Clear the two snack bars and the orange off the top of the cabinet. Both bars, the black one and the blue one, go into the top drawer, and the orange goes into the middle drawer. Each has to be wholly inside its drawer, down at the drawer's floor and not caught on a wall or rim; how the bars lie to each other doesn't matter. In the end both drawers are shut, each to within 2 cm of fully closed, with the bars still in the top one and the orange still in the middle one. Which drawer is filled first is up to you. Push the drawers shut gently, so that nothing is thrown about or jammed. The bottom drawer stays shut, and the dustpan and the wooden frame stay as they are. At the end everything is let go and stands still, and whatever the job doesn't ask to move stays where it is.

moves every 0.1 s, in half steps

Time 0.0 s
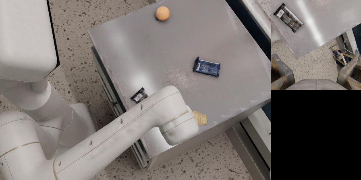C569 R531709303520595523402519504161e428668273

R480510499505506505500
R459522499510510511500
R444528493513514515489
R438530494514518518489
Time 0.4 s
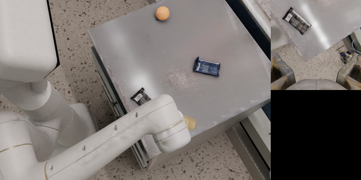C569 R523714303513595529401509513154e422668272

R448526494513516513493
R446524494513514513491
R439528496515516516492
R446526496513516515500
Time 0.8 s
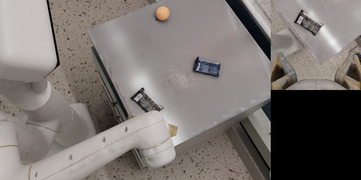C569 R511720303506592538403496524143e413667272

R444528493513514515492
R440532494515516516492
R444528493511516513495
R444528495513516515491
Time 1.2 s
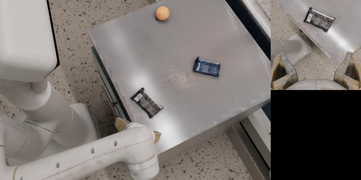C569 R499726302500588547408482534134e405667273

R441532499514516518492
R449528496511514515500
R452532503513516515492
R449542507516520518492
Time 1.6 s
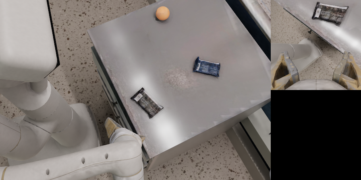C569 R488733303495583556415467541123e399666275

R460534503513514513495
R465536508513514513492
R463548516516518518492
R471540512513514515500
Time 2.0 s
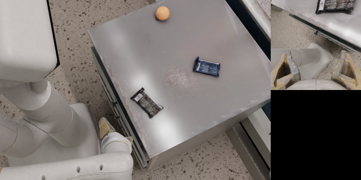C569 R481741305493575565425453546114e395666276

R478544515513514515492
R478554524516518518492
R479548518512514517495
R487548522511512515491
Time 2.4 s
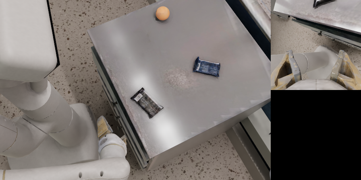C569 R477751309493568573436441549104e397667275

R491556531514516518492
R490554526514514518500
R492554527515514516492
R493560531514516518492
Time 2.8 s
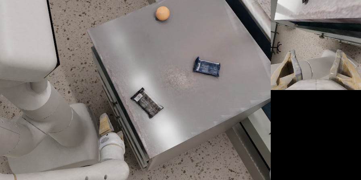C569 R475762316494559581449429548094e402669271

R491556529512514517495
R491554529515514516492
R492560533516516518492
R491556529514514518500e551516475
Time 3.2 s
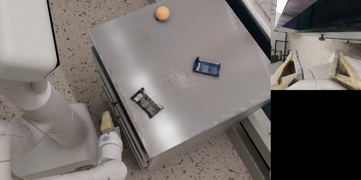C569 R474773322497550587463419545084e410672266

R491556529515514516492e554520471
R492560533514514518492
R491556531514512518495
R493550537511510513495
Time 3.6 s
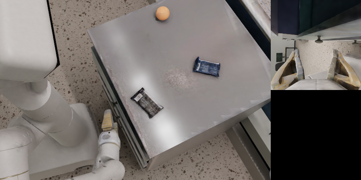C569 R473784329501541591477412540076e420678259

R495546548510510511495
R495540548508508510500
R496530542505502505500
R497520538
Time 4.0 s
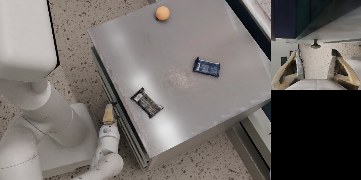C569 R473791338503537593482409537073e427684254

R499514533
R498510524
R499508520
R498506516
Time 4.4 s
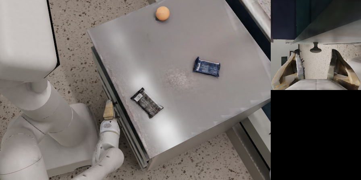C569 R473793343503537593482409537073e430687253

R499506512
R500506510
R500504510
R500504510
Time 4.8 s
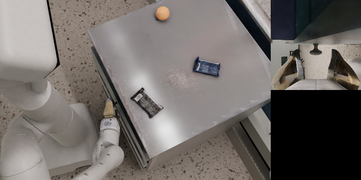C569 R473794345503537593482409537073e432688252

R500504510
R498504508
R499502504500500502460
R500502502500502502460
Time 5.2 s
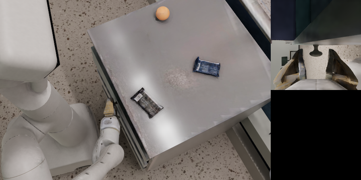C569 R473795346503537593483409537049e433689252

R500502500500500500460
R498500500500500500461
R500500500500500500470
R500500500500500500469
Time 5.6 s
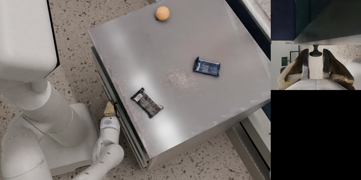C569 R473795346503537593483409537032e432688252

R500500500500500500469
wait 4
R491500496
R481500492
R463500483
R452500477
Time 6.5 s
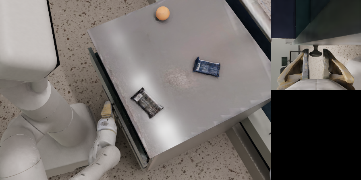C569 R469795344503537593483409537032e428688252

R439500471
R433500468
R452500478
R454500479
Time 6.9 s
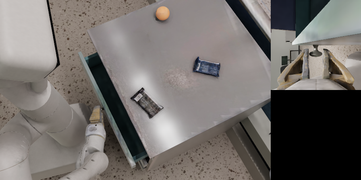C569 R458795339504537593483409537032e419685253

R444500475
R446500475
R452500478
R456500479
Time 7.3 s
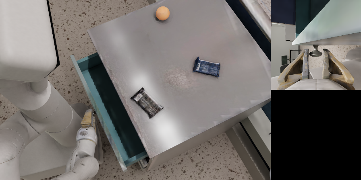C569 R448795334504537593483409537032e412683254

R452500478
R470500487
R478500491
R478500491
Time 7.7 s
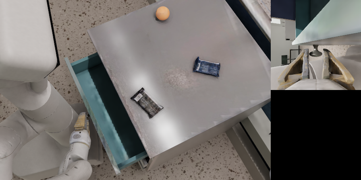C569 R442795332504537593483409537032e407682256

R474500490
R479500491
R483500494
R487500495
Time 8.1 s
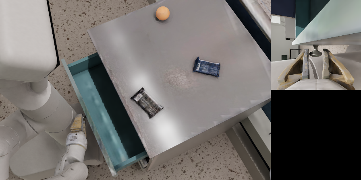C569 R439795330504537593483409537032e405681257

R489500495
R487500495
R487500495
R487500495
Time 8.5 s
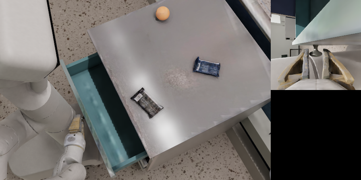C569 R437795329503537593483409537032e404681257

R490500498
R494500499500500500535
R496500499500500500535
R498500500500500500529
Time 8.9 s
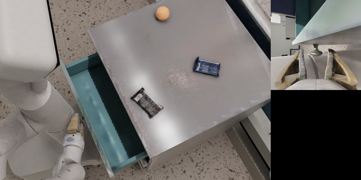C569 R436795329503537593483409537061e403680257

R498500500500500500509
hold
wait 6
R500488475
R499478452
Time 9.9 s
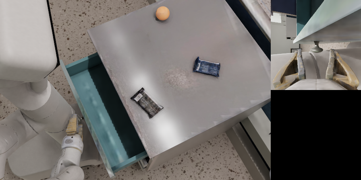C569 R435793326503536593483408536065e402679259

R509464445496492493500
R510452447493484488500
R514446458488476483505
R515442469487472478505
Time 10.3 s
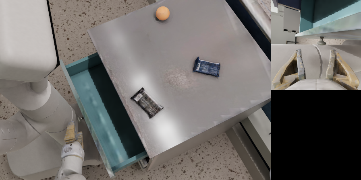C569 R436783316493541591470412538068e397672267

R518440473487470478500
R518440475487472478500
R521440480487472478500
R523440483487470478500
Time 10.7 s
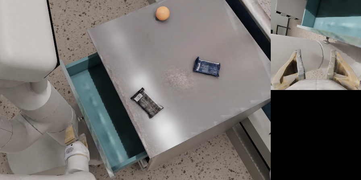C569 R439771311481551584449422536069e391668276

R527442490487470478506
R530444495487472478506
R533444499487470478506
R536444504488470479500
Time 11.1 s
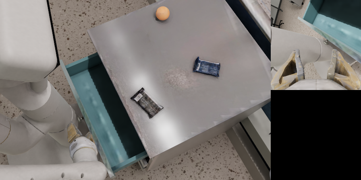C569 R445759310472562573431434530076e387666280

R539444509488470479500
R539446511488470479500
R540446511488470479505
R540446511488470479505
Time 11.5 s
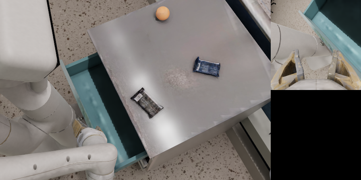C569 R453748311468572561417448518080e388665281

R540446513488470479505
R540446513487470478500
R542450514488468479500
R542454514488468481500
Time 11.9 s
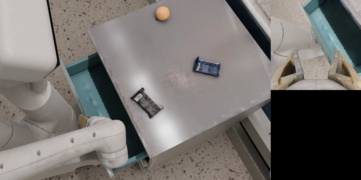C569 R461738313467582546408462502084e391665280

R544462512488470481505
R549466511488470479505
R549472511488470479505
R551478512490468481500
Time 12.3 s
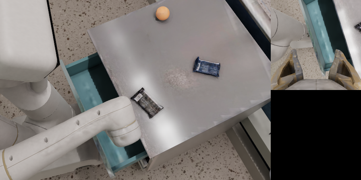C569 R471731314472591531404476484089e397665278

R553486510490468481500
R557492511490470481500
R557498511488470481505
R559502510488470481505
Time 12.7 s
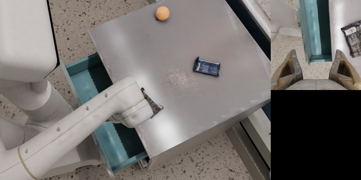C569 R483730315480597517407487465093e405666276

R561508510490468481505
R561514510490470481500
R537510509494482490500
R529508507496486493500
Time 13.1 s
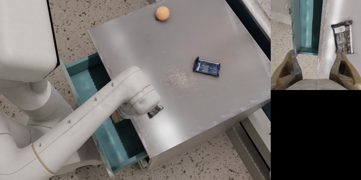C569 R493732316489599508414494450096e412666276

R536512504494484490500
R536512506494484490500
R527510506496486493500
R521508507497490493500
